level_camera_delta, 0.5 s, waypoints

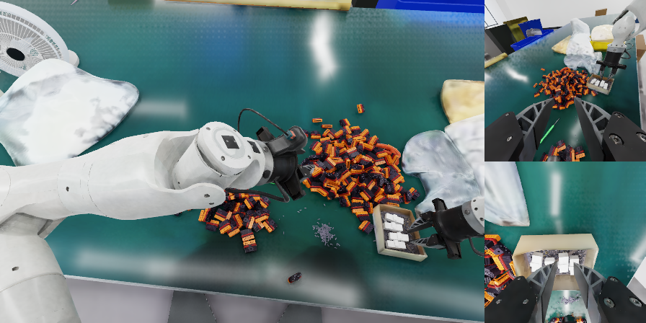R 461 671 219, -31 95 6, -17 1 -98, 26. L 128 426 296, 71 57 42, 41 16 -90, 33. Camera 724, 0 82 57, 100 0 0

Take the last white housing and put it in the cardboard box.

R500425503501500499499 L500500500500500500501
